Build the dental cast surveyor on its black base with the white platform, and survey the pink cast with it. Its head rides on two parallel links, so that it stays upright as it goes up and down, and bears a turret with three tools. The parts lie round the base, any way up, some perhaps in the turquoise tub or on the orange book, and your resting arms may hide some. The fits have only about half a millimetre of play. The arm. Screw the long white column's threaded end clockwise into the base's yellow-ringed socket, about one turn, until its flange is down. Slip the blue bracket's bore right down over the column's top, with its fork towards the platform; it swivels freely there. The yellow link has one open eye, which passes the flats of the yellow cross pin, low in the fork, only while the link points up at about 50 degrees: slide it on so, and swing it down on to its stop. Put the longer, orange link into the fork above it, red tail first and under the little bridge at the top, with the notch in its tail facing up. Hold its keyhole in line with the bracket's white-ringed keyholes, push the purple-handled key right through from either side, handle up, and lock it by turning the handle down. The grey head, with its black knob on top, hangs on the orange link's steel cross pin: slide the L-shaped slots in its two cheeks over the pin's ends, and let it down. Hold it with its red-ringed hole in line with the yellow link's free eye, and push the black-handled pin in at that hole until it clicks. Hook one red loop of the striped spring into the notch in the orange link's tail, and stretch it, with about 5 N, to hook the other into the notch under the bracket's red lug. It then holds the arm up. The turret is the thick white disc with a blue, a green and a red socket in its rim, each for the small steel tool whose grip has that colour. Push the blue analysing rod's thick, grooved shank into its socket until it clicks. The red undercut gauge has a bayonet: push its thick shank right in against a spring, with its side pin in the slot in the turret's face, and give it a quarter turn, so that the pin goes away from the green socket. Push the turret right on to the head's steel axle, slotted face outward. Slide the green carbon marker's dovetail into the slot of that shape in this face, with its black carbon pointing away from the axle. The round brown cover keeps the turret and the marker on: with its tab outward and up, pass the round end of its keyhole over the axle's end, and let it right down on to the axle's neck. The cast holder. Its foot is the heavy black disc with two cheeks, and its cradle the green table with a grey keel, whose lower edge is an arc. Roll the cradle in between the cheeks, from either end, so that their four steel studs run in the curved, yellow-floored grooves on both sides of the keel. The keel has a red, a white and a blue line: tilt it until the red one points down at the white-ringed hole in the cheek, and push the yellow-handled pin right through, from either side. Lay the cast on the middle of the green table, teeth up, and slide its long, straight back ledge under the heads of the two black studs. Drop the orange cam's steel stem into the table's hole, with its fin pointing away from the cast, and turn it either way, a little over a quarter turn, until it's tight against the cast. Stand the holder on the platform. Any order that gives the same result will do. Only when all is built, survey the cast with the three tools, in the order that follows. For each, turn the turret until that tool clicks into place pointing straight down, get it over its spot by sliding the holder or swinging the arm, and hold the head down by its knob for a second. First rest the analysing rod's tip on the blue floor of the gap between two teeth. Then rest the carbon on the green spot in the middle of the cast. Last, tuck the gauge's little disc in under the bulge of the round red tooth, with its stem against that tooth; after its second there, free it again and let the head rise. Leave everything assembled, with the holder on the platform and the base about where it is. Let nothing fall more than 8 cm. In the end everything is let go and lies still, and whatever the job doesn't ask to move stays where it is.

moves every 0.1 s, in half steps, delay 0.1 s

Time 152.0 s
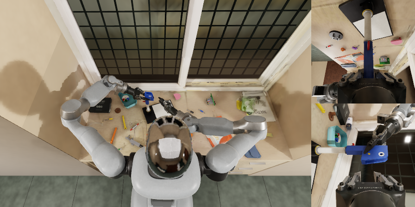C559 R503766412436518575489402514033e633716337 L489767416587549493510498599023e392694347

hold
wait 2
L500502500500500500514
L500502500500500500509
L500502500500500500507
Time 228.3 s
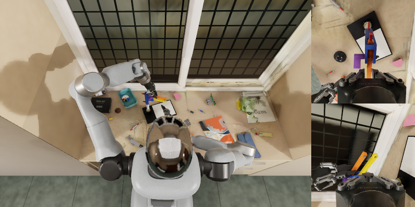C559 R511761403462529588525595480000e625750311 L501758413538592497515497599018e426643354

R432458506494504491500
R441468505496502492500e399546529
R449472503497502493500e402554500
R461488500495504497500
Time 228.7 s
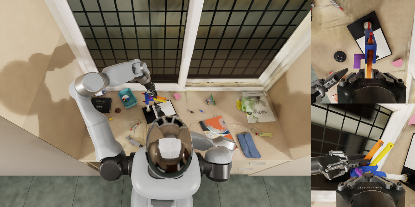C559 R498753404470537588534590474000e603762323 L501758413538592497515497599018e426643354

R474492502
R479492502500500497500e448530476
R482492502e441538462
R480496498
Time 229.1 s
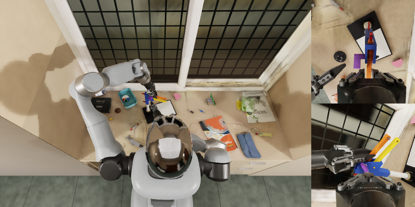C559 R493750405472538588536589473000e591767321 L501758413538592497515497599018e426643354

R486496500
R487494501498502499500e459518479
R487494501e455520474
R485498497
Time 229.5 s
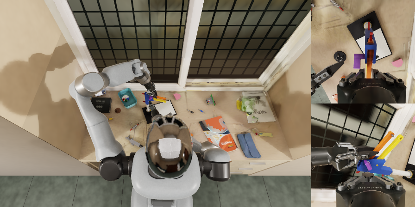C559 R490749405473539588536589472000e584771317 L501758413538592497515497599018e426643354

R488498499
R492498501
R494500501e487504494
Re489504492
